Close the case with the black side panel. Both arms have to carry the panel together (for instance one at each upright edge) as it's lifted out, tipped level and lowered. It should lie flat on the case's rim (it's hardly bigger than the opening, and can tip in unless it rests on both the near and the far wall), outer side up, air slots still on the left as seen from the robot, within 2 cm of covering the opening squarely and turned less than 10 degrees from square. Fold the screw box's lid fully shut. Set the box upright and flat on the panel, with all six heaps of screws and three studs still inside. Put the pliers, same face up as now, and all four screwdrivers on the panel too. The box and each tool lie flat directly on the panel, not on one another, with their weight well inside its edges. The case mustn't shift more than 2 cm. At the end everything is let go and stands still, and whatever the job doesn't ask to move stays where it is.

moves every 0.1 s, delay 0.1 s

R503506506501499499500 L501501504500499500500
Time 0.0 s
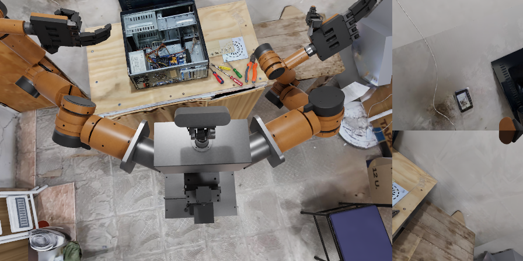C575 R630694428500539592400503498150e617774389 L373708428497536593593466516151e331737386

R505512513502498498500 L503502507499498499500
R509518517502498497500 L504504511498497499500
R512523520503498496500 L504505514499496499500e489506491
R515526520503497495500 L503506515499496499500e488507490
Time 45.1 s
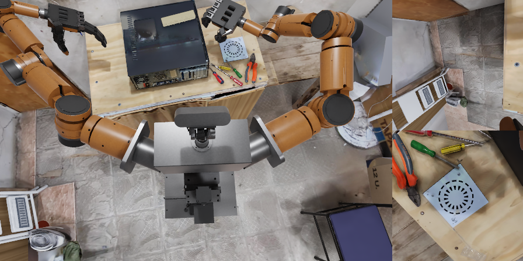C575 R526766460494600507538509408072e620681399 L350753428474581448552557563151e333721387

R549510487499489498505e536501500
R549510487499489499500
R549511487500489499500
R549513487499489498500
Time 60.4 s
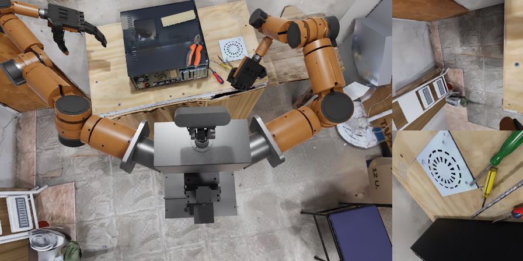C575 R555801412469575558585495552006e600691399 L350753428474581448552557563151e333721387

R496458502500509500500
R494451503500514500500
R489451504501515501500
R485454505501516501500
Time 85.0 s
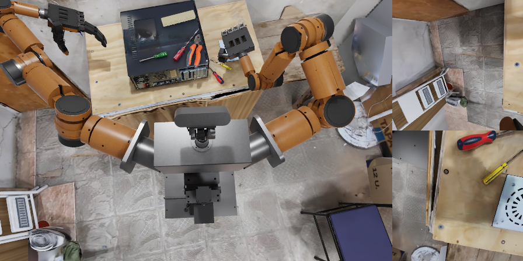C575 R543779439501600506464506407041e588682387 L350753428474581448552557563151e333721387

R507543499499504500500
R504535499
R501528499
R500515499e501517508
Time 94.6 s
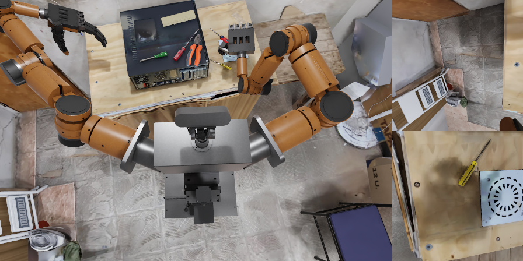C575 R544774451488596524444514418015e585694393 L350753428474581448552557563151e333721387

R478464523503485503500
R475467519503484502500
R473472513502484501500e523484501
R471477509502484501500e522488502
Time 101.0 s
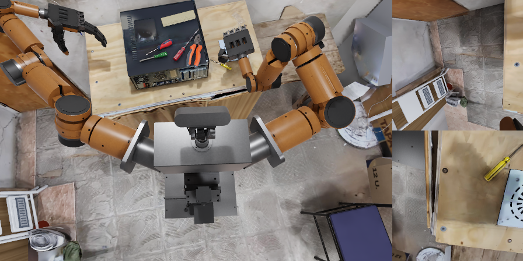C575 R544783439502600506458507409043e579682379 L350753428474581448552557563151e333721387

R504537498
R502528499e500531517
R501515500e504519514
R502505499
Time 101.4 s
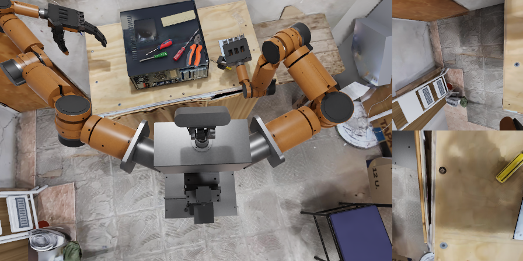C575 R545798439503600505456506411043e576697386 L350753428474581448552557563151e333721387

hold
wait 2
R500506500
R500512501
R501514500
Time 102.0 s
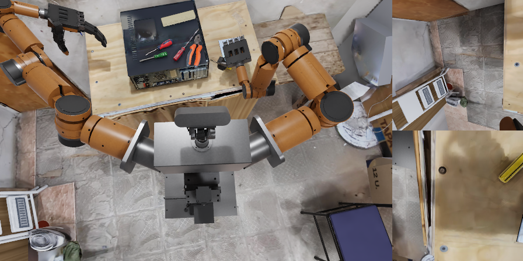C575 R545800439503600505456506411043e576700388 L350753428474581448552557563151e333721387

R501513500e506518512
R501513500e509520514
R502515500
R501515500
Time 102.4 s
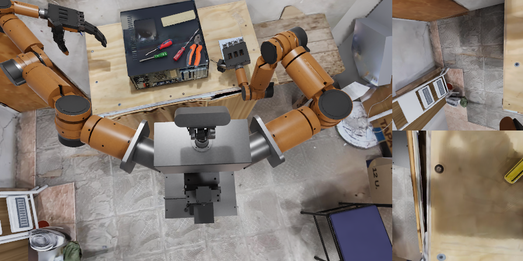C575 R545805439503600505456506411043e577706391 L350753428474581448552557563151e333721387

R501514499
R501511499e506516508
R500511500e508517509
R501514500
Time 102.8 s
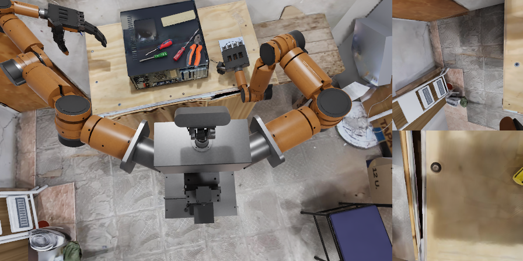C575 R545811439503600505456506411043e578713393 L350753428474581448552557563151e333721387

R501512500
R500507500
R500505499
R501503500500500500491e506508506
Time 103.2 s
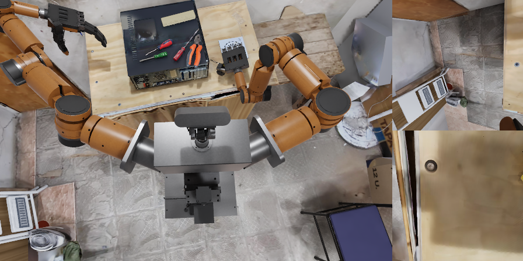C575 R545814439503600505456506411043e578716394 L350753428474581448552557563151e333721387

R501501501500500500491e508506507
R502502502500500500493
R502502502500500500493
R501502502500500500491
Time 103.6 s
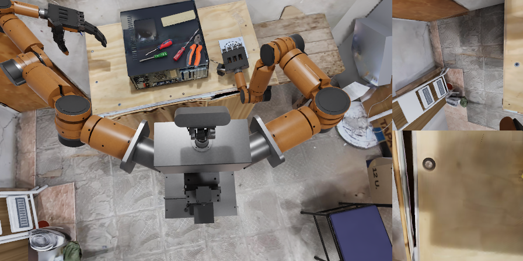C575 R546815440503600505456506410027e580718396 L350753428474581448552557563151e333721387

R501501501500500500492
R501499500500500500494
R500498500500500500495
R500493500500500500494e506497504
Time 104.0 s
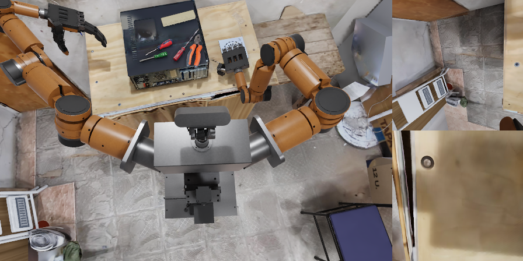C575 R546815440503600505456506410014e581718396 L350753428474581448552557563151e333721387

R500489500e508494505
R501480501
R500471500
R500482500
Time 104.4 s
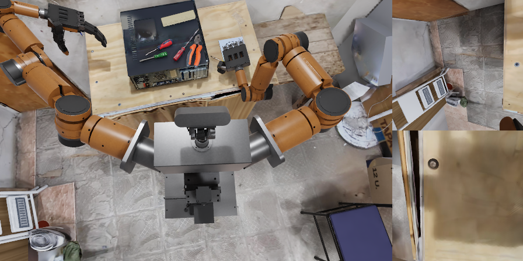C575 R546808440503600505456506410005e583714397 L350753428474581448552557563151e333721387

R500496501
hold
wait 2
R502485500
R504470501500499500500
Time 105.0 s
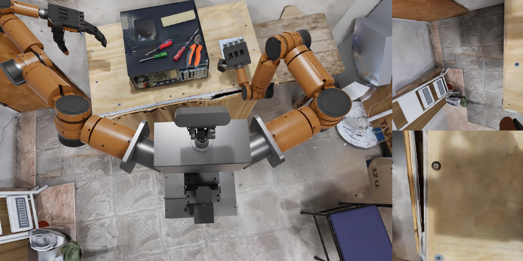C575 R546803440503600505456506410005e586706397 L350753428474581448552557563151e333721387

R506459503500497500500
R508453504500496500500
R506450507501496500500
R504450508501496500500
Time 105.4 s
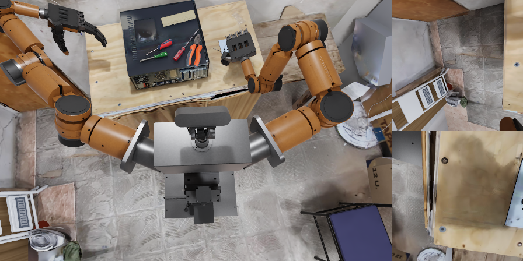C575 R549784442503600505461506408005e595689395 L350753428474581448552557563151e333721387

R494453510500495501500e532463490
R484455513500494501500e528468489
R472465515501495501500
R462474515501495501500
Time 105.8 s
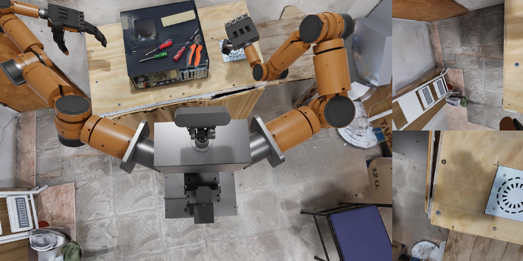C575 R544767446503600505469506405005e604676392 L350753428474581448552557563151e333721387

R456483513500494501500
R454488513500494501500
R453493511500494500500
R453496511500494500500
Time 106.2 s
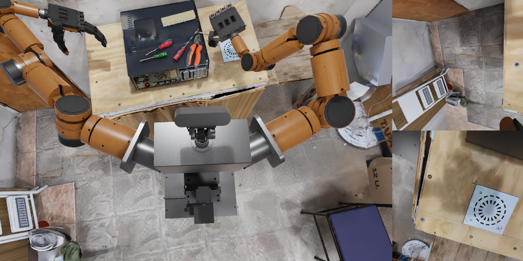C575 R524760451502600505477506403005e600675390 L350753428474581448552557563151e333721387

R452498511500494500500
R452500511500495500500
R452503510500495501500
R452504510500495501500
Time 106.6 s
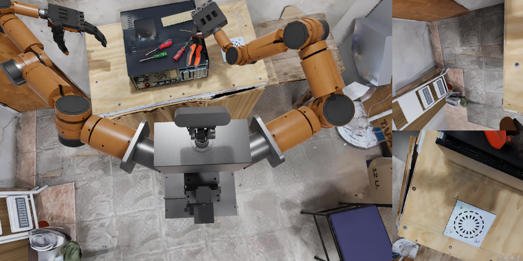C575 R503760455501600506486506401005e590682390 L350753428474581448552557563151e333721387

R456507510500496500500
R458509509500497500500
R469514505
R480518502e487527503
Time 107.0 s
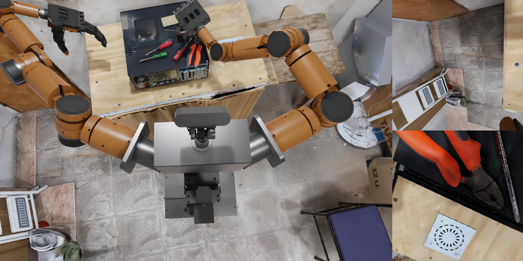C575 R484763459501600506491506401005e580693389 L350753428474581448552557563151e333721387

R490516501e495520505
R497513500
R500508500
R500505499
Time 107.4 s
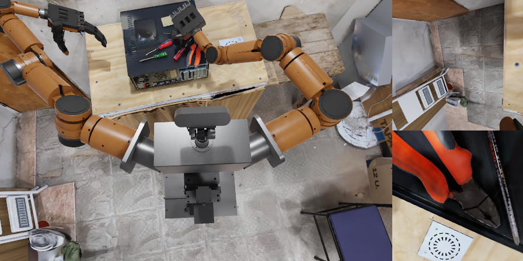C575 R480769459501600506491506401005e576701390 L350753428474581448552557563151e333721387

R500502500500500500518
R500499500500500500518
R500498498500500500520
R499498497500500500515
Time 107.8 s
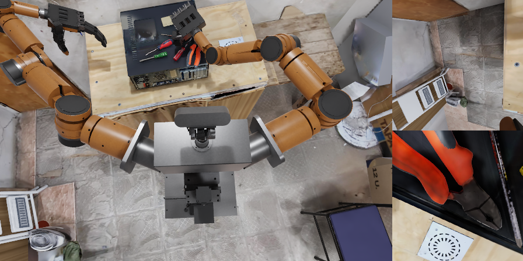C575 R480769459501600506491506401034e576701390 L350753428474581448552557563151e333721387

R499495498e504499503
R500491499e505498504
R500495500
hold
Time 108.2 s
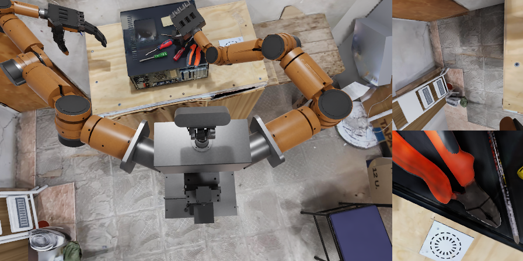C575 R480767458501600506491506401039e577700391 L350753428474581448552557563151e333721387

hold
hold
R502489499
R503479497
R510472491
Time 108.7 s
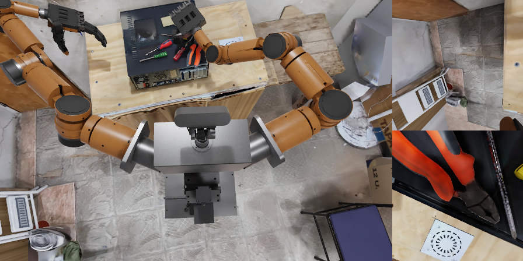C575 R481762458501600506491506401039e580695390 L350753428474581448552557563151e333721387

R517468484
R525471478500500500509
R530475473500500500509
R533480471500500500517
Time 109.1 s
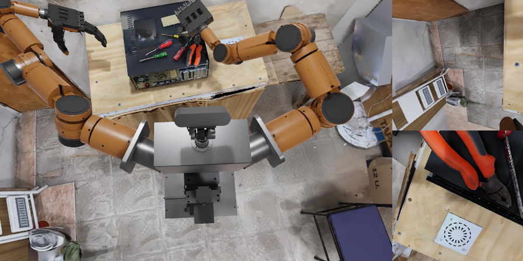C575 R490752450501600505491505401047e587684389 L350753428474581448552557563151e333721387

R534484470500500500515
R535487469501500500520
R535489468501500500515
R531493472500500500519e523483494
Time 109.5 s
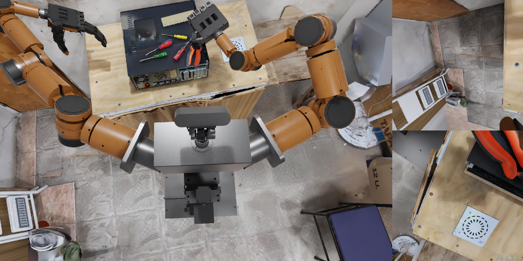C575 R505745436501600506491506401077e598671386 L350753428474581448552557563151e333721387

R527494476500500500515e520486494
R521496481500500500520
R516497486500500500515
R508499493
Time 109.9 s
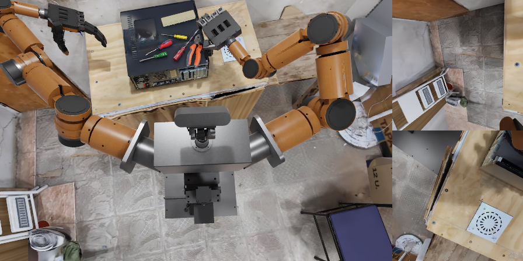C575 R517743427501600506491506401108e606665383 L350753428474581448552557563151e333721387

hold
hold
hold
hold
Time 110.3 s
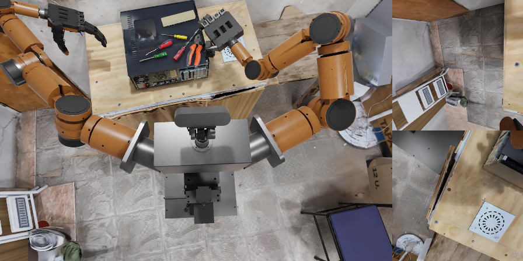C575 R518743426501600506491506401110e607665383 L350753428474581448552557563151e333721387

hold
hold
hold
hold
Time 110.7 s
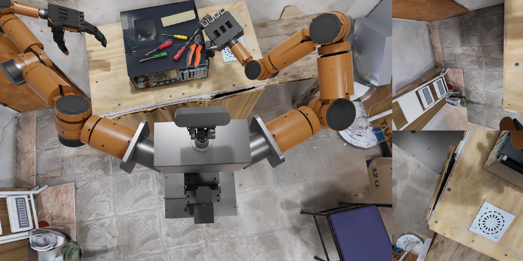C575 R518743426501600506491506401110e607665383 L350753428474581448552557563151e333721387

hold
hold
hold
hold
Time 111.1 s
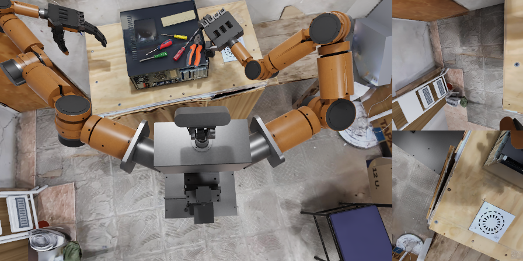C575 R518743426501600506491506401110e607665383 L350753428474581448552557563151e333721387

hold
hold
hold
hold
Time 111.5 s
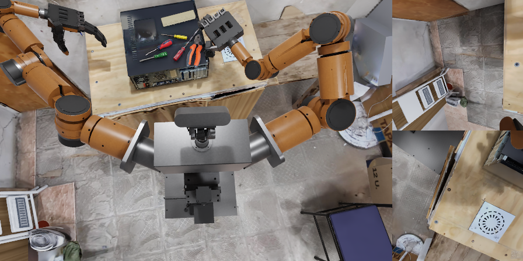C575 R518743426501600506491506401110e607665383 L350753428474581448552557563151e333721387

done
